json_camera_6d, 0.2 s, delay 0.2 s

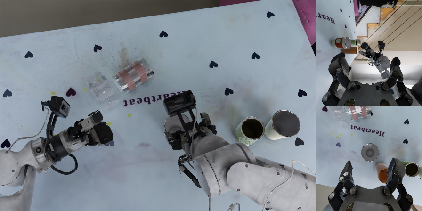R 70 58 750, -23 -25 94, 93 -35 13, 104. L -123 41 688, 88 -44 16, 0 -34 -94, 119. Camera 904, 0 -34 -94
{"right": {"position": [0.070, 0.058, 0.750], "rotation": [-0.298, -0.901, -0.315, 0.927, -0.351, 0.129], "gripper": 0.104}, "left": {"position": [-0.123, 0.041, 0.688], "rotation": [-0.469, -0.830, 0.302, 0.001, -0.343, -0.939], "gripper": 0.119}}

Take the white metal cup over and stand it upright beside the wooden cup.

{"done": true}
